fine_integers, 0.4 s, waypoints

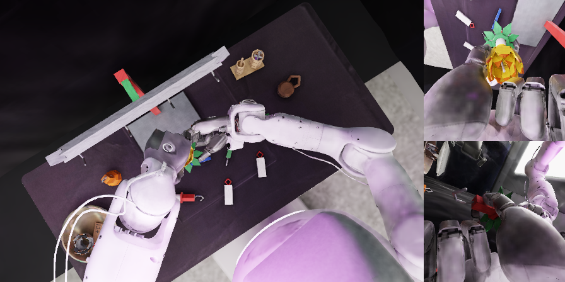R 433 65 201, -38 93 -1, -91 -37 21, 14, tips -47 -82 192, -45 -105 193, -27 -77 97, -7 -80 91, 11 -88 81. L 444 75 319, 4 10 -99, 80 -60 -3, 57, tips -54 63 196, -55 132 197, -27 77 97, -6 80 92, 12 87 83. Camera 379 24 1045, 6 -5 -100, -58 -81 0
43283,6500,20124,-14252,11919,16253,1413,-4672,-8227,19246,-4482,-10501,19345,-2708,-7730,9656,-664,-7983,9084,1105,-8782,8085,44429,7482,31873,-27495,-13633,-1193,5652,-5445,6330,19619,-5520,13200,19692,-2723,7707,9706,-644,8031,9227,1204,8738,8320

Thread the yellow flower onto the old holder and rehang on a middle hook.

43289,6497,20105,-14242,11919,16255,0,-4676,-8200,19259,-4483,-10503,19346,-2711,-7734,9650,-663,-7982,9086,1104,-8783,8084,44391,7484,30894,-27508,-13662,-1229,3710,-5444,6324,19620,-5519,13198,19692,-2723,7707,9706,-645,8034,9224,1204,8738,8320
